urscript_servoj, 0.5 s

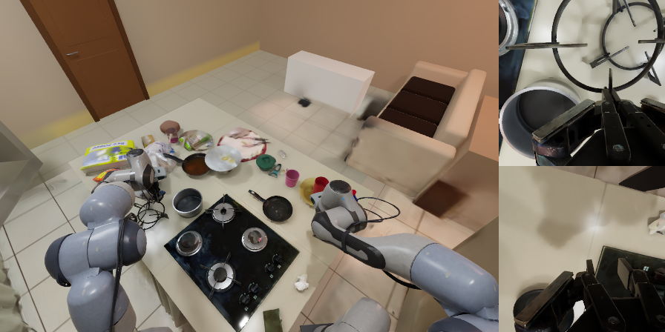R joints 39 -30 -41 -150 -23 125 -44, 393 -343 206, 0 0 -100, -86 50 0, 35. L joints 9 25 0 -100 2 125 32, 647 442 162, 0 3 -100, 40 91 3, 4. Camera -42 -4 1139, 68 -4 -73, -6 -100 0
servoj([0.6840, -0.5165, -0.7079, -2.6255, -0.3963, 2.1875, -0.7643]) # right
rq_move(153) # right
servoj([0.1600, 0.4278, 0.0038, -1.7479, 0.0309, 2.1825, 0.5629]) # left
rq_move(243) # left

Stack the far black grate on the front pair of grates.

rq_move(154) # right
servoj([0.2718, 0.6128, -0.0006, -1.5648, -0.0089, 2.1836, 0.7485]) # left
rq_move(255) # left
